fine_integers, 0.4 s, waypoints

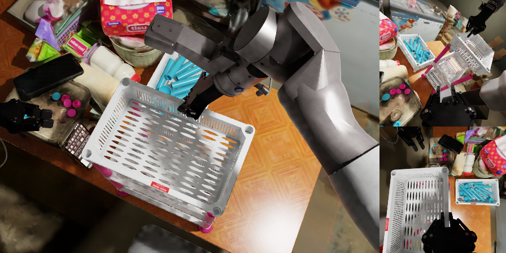R 410 139 391, -15 43 -89, 99 3 -15, 12. L 285 393 332, 44 -76 -47, -55 -65 53, 27. Camera 172 17 1018, 30 14 -94, 43 -90 0
41042,13897,39051,-19111,-19120,-2853,1164,28510,39332,33189,21403,-4322,8708,2743

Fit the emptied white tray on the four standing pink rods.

40958,13811,38619,-19070,-18960,-2474,0,28512,39338,33195,21402,-4331,8696,2736
